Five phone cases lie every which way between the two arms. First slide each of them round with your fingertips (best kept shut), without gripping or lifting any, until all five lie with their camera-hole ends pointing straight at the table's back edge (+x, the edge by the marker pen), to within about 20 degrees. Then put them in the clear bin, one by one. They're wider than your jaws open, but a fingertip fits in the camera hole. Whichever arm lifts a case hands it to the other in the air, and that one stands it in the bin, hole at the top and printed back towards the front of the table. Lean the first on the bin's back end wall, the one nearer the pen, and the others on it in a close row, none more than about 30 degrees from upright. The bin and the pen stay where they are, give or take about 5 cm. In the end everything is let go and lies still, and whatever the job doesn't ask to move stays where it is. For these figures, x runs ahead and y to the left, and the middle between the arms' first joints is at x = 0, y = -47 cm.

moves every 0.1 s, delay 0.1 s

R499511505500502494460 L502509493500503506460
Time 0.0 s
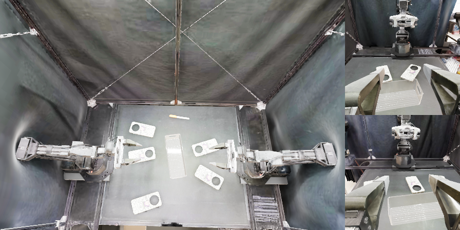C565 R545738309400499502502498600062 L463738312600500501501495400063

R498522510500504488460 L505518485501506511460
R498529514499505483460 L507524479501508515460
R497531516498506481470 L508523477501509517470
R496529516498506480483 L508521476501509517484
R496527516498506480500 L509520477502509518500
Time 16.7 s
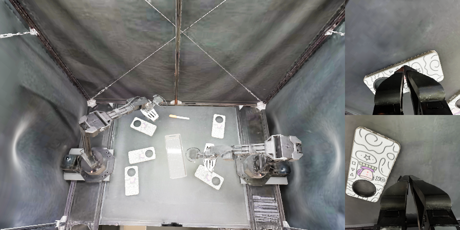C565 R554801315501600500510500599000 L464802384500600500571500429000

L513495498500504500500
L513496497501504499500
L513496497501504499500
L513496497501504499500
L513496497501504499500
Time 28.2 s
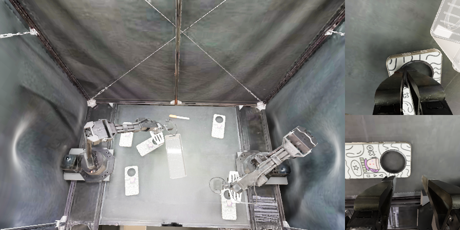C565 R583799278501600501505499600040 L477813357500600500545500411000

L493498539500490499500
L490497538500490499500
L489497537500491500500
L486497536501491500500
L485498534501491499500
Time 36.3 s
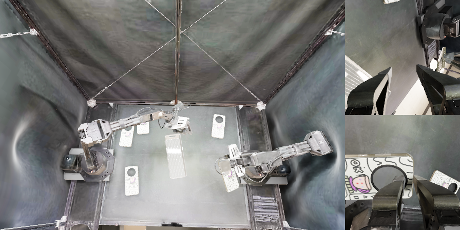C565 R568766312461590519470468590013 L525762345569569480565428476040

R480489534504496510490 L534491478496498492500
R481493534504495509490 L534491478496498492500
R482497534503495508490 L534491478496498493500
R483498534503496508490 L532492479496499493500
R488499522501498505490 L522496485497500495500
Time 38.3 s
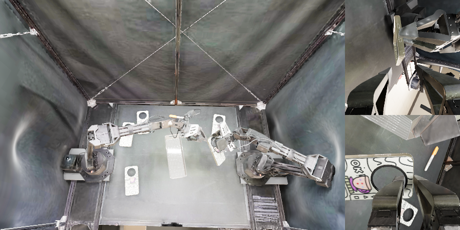C565 R554764340437575518462449577013 L543756333580556478554417485040

R497494503
R497495503
R497495503
R498496502
R498497501
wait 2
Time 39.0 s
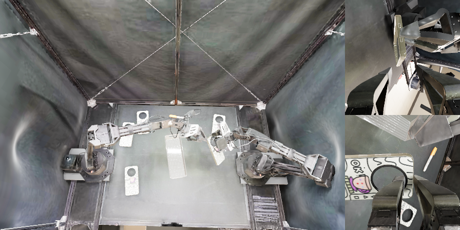C565 R553763341436575518463449577013 L543756333580556478554417485040

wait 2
L507505498
L513510497501499500500
L519513496
L522512494
L520512496
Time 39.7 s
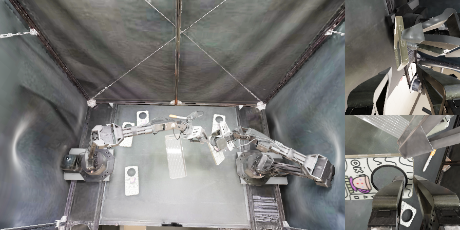C565 R553763341436575519463449578013 L548759332580556479554417484040

L518509497
L510505500500499499488
L504500500500499499488
L501498502500499499493
L501498501
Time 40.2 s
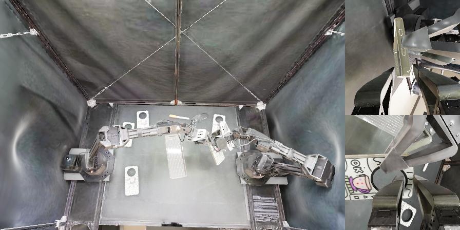C565 R553763341436575519463449578013 L553763331580556479554417483029

hold
L501498501
L500498501500500500471
L500498501500500500471
L500499501500500500485
L500498500499500499492
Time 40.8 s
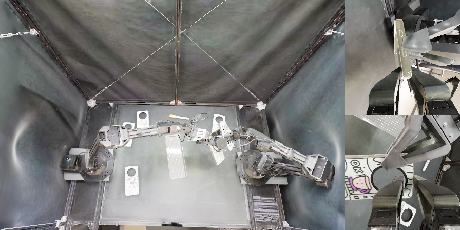C565 R553763341436574519463449578013 L553763331580556479554418483009

L500498500499500500492
L500498500499500500492
hold
hold
R501499500500500500516
R502499500500499500516
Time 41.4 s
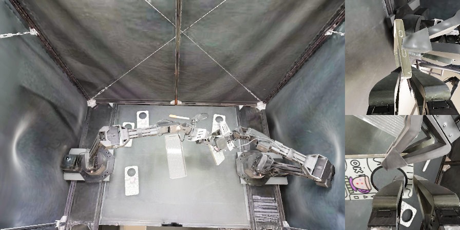C565 R553763341436574519463449578015 L553763331580556479554417484008

R510490498501499500512
R517482497
R519490507500502499514
R518503518498503497514
R516515526495507495508 L489502504505503500492
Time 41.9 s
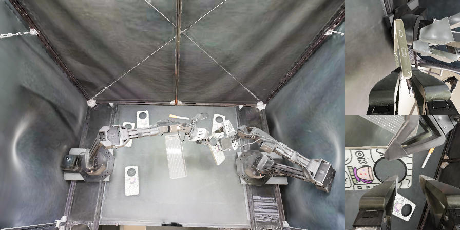C565 R559759343437575519463449578040 L553762331580556479554417484008

R514520528493510492500 L479502508509507499492
R512522528493511491500 L469499512512510499492
R511522528493511491500 L464494519513509498492
R512522529492511491500 L462495521513509498492
R513522529492511490500 L462497519512509499492
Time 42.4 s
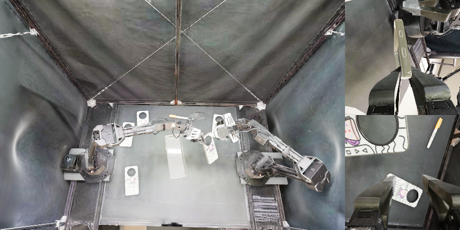C565 R565769356450584520472462588040 L543763334578558476548421462008

R513521529493512490500 L462497517512510499492
R513522529493511490500 L462498516512510499492
R513521528493511491500 L462499517512510499492
R513521529493511491500 L462499517513510499492
R513520529493511491500 L462500516512510499492
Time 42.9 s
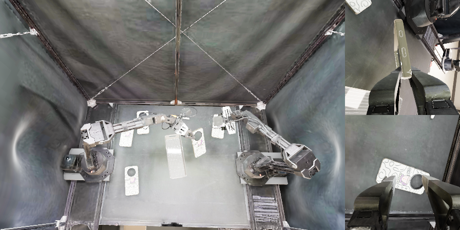C565 R570779369466593517484476596041 L528762340575562475537430439008

R513520528493511490500 L462500516512510499492
R513520528493511490500 L462501516512509499492
R513520528493511490500 L462501516513509499492
R514520529494511491500 L462502515512510500492
R514518528494511491500 L462503515512510500492
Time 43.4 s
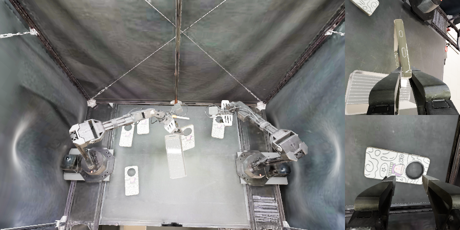C565 R575788380481598511498488599041 L515762346572564475525442422008

R510510518496507494500 L473503511508506500492
R509508515496505494500 L476504509507505500492
R508508516497505495500 L477504508507506500492
R509509516497506495500 L477503509506506500492
R507505512498504496500 L481504508504504501492
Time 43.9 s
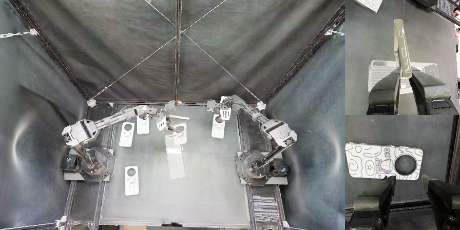C565 R579795389492600505509495599041 L504761350570567475514453413008

R506503510498503496500 L484504506503503501492
R506501509498503497500 L486504505503502501492
R506501508499503497500 L486504504503502500492
R506500507499503498500 L487504505503502500492
R505500507499502498500 L487504505502502500492
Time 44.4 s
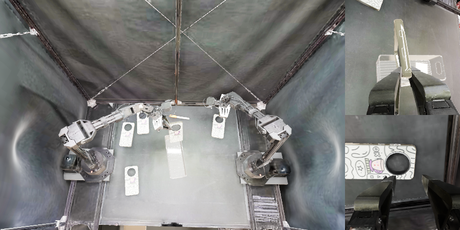C565 R581799393497600502515499599041 L499761352569568476508460409008

R505499507499502498500 L488504504502502501492
R505500507499503498500 L488505504502502501492
R504498505 L490505503
R503496502 L493505503
R503495500 L494506502
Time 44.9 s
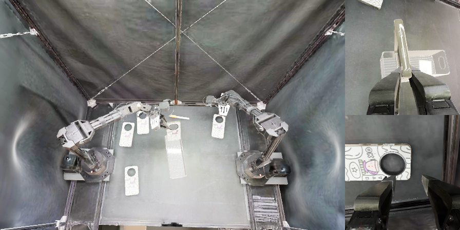C565 R582801395500600499518501598041 L497761353569569476505463407008

R503494500 L495505501
R503494500 L496505501
R503494500 L496504502
R502495500 L497504501
R501495500 L498501501
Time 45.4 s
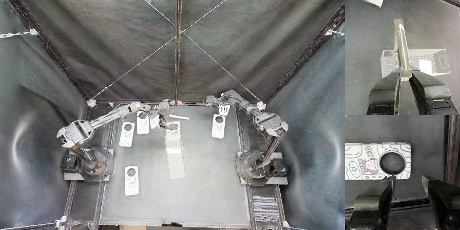C565 R582800395500600499519501598041 L496762354568569476506463407008

R500496500
R500497500
hold
hold
hold
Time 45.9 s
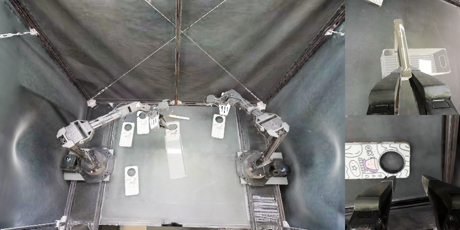C565 R582799396500600500519500598041 L496762354568569476506462408008

hold
R501515497 L500509501
R502530495 L500518502500500499492
R502531494 L501518502
R501533495 L501527503
R501532496 L501533503498499500492
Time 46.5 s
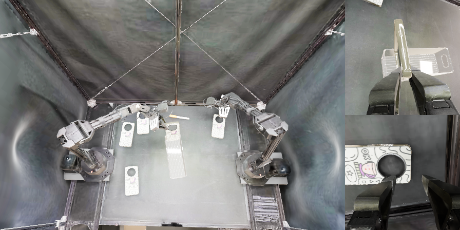C565 R582806395499600502519499598041 L495766354570568476504463407008

R500527496 L500529502
R501521496 L500526502
R500517495 L500525501
R501516495 L500525500
R501513495 L500518501
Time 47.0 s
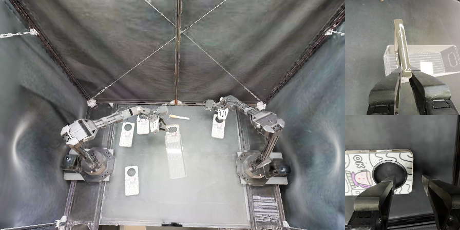C565 R582813395499600502519498598041 L495775354570567476504463407008

R501512495 L500516501
R501511495 L500516501
R500511495 L500516502
R500507498 L500513502
R499504499 L499511502
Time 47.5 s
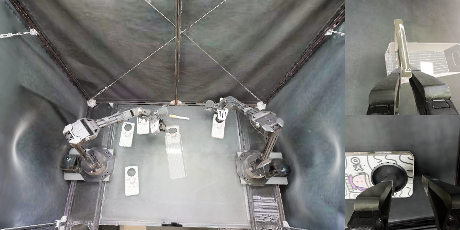C565 R583814395499600502519499598041 L496779354570567476504463407008

R498501502 L499511502
R497501503 L499510502
R498502502 L499508501
R499503502 L499508501
R499504501 L499508500
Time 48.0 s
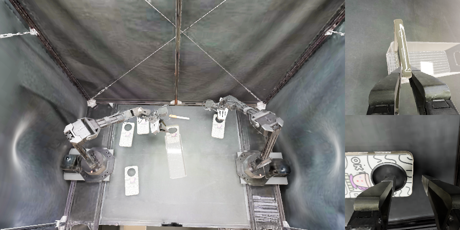C565 R582814395500600501519499598041 L495779355570567476504463407008

R499504500 L500507500
R499504501 L500505500
R499503501 L500504500
R499502500
hold
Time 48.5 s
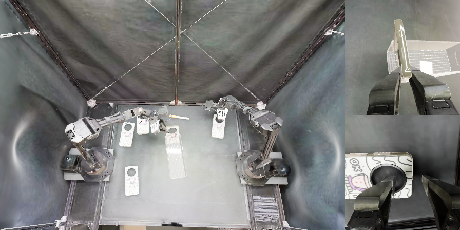C565 R582815396500600500519500598041 L495781355570568476505462408008

hold
hold
R500500500501500500460 L500499500500500500514
R499500500501500500460 L500500499500500500507
R500500500500500500473
R500501498500500500488
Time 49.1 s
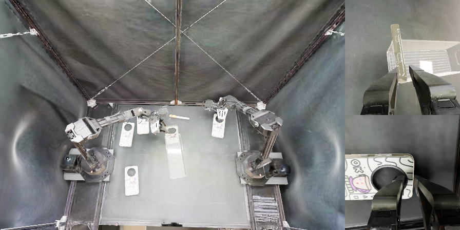C565 R582815396500600501519499598013 L495781355570568476505462408015

R500501499500500500488
R500500499500500500488
hold
R500486498 L493494500
R499471497 L486488500
R491460496505497501490 L484484501
R482456496510494503490 L485485502
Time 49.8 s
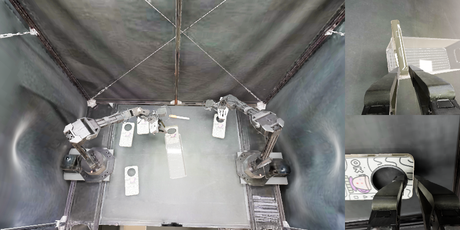C565 R582808395500600501518499598013 L492780355569568476505462408015

R478460495512492504490 L488487501
R478464491512492504490 L501485504498498500526
R477465490513492504490 L513483505495495500526
R478467490513491504490 L521481507495495499515
R477467490513491504490 L522483507494495499500
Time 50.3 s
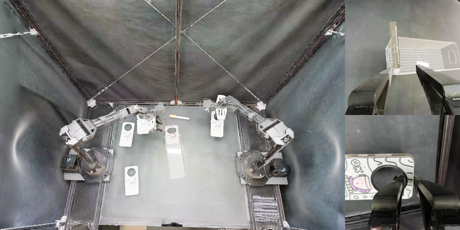C565 R572793392493598519506481598013 L492774357570567476511457411040

R477467490513491504490 L523482506494495498500
R478469490512492504490 L521483505494495499500
R477468490513491504490 L521483506493494499500
R477467490514491504490 L522483507493494499500
R478468490513492504490 L521483508494495498500
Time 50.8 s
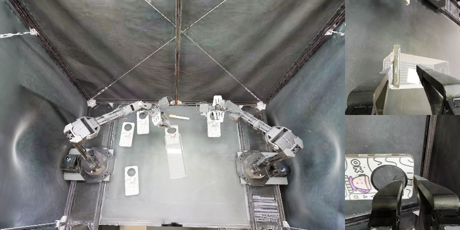C565 R562779388484592536494463593013 L500769361573564476520446418040

R478469490513491504490 L522483507494495498500
R477468490513491504490 L523482508493494498500
R479471491512492504490 L521483506494495498500
R478473490511492504490 L524480507493494498500
R476474490512492504490 L528476508491493498500
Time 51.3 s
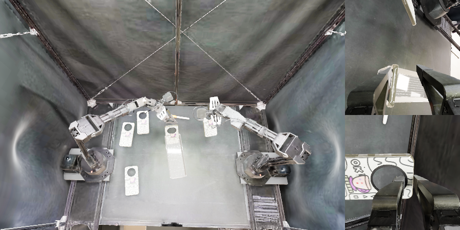C565 R552766384474583549485446583013 L507764365576561477528437428040

R471478488512492504490 L530475508491492498500
R468481487513492504490 L529476508492493499500
R478488491509494503490 L520481504496496498500
R480494491508494502490 L511488500
R481497493507495502490 L506491498
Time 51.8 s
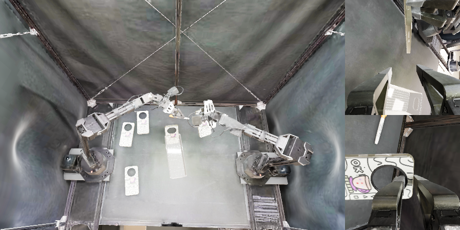C565 R541759379465573558480433572013 L516758369579558478535429439040

R478498491507495502490 L505492499
R483501492505496501490 L506492498
R486503495504497501490 L506492498
R488503496504497500490 L504494498
R489503496504497500490 L502497499
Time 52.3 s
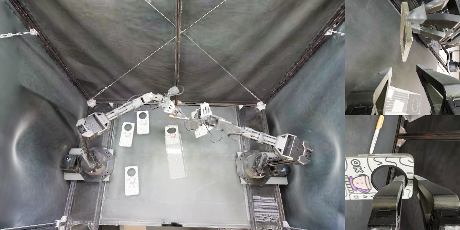C565 R535757376460567562478427565013 L517756369579557478534429438040

R489504495503497500490
R490504496503498500490
R490504496503498500490
R490504496503498500490
R493504498
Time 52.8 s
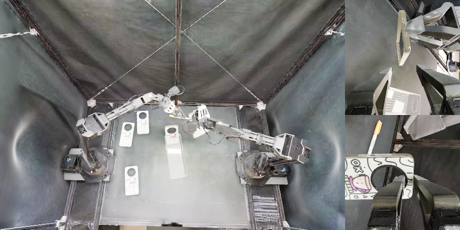C565 R531757375457563564477423560013 L517756369580557479534429438040

R495504498
R497504500
R498504500
R498503500
R498503499
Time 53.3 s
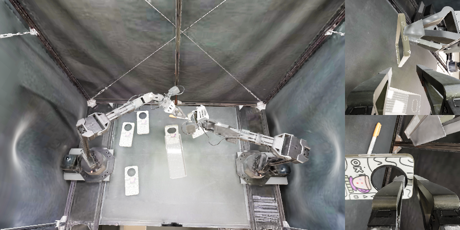C565 R530757374457563565477423559013 L517756369580557479534429438040

R499503500
hold
hold
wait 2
L507507499
L515515497500501501500
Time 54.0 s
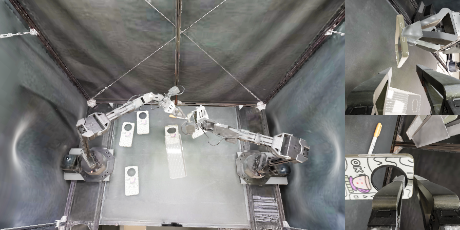C565 R530758374457563565476423559013 L517756369580557479534429438040

L521519495
L523518494
L519515495
L516512497
L510507499500500500488
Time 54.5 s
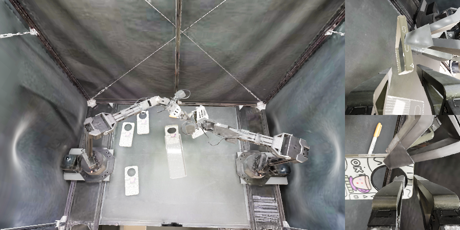C565 R530758374457563565476423559013 L526763366579558478534430437040

L504503500500500500488
L501501500499500500492
hold
hold
hold
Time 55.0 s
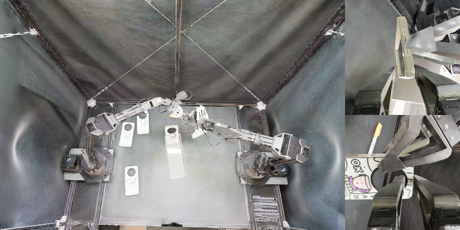C565 R530758374457563564476423559013 L527764366579557477534429438028

hold
L500501500500500500472
L500500501500500500472
L500500502500499500485
L499501502500499500492
L499501502501499500492
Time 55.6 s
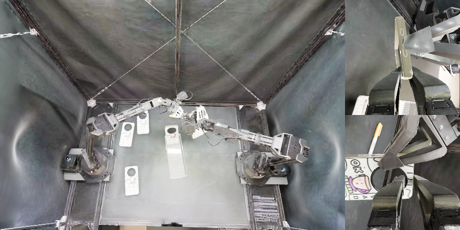C565 R530758374457563565476423559013 L527764365579557477533429438008

L499501501500500500492
L499501502
L499500502
R500498499500500500516
R501498499500500500516
R506490492500499501513
R511484486
R517481479500500500513
R521483477500500499513
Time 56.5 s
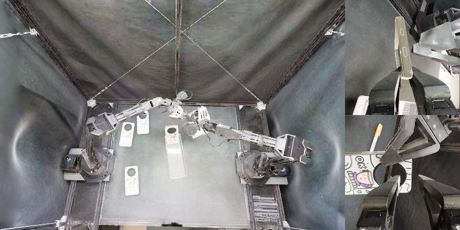C565 R533754370456563564477423560033 L527764366579557477533429438008

R524485477500500499507 L491499493505503500492
R525487478 L481499487510506501492
R525489479 L473494482513508501492
R523489480 L471488479515509501492
R515495488 L470489476516510501492
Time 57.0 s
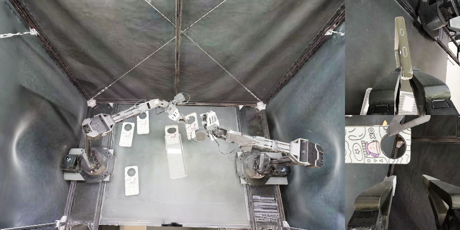C565 R541747361456563564477423560040 L521765363576561478530437428008

R508500495 L470491475516511501492
R504503500 L470492474515511501492
R502504500 L471494474515511501492
R501503500 L481495480510507501492
R501503500 L483496482509506501492
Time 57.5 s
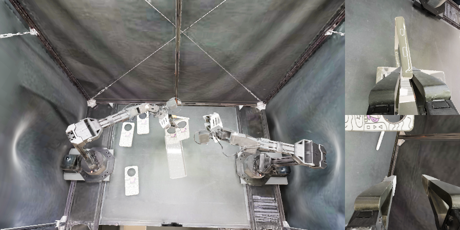C565 R544746358456563564477423560040 L508763355572567481518455412008

R501503501 L483498483509506501492
R501503501 L483497483509507501492
L488498486506505501492
L490498488505504501492
L491499489505504501492
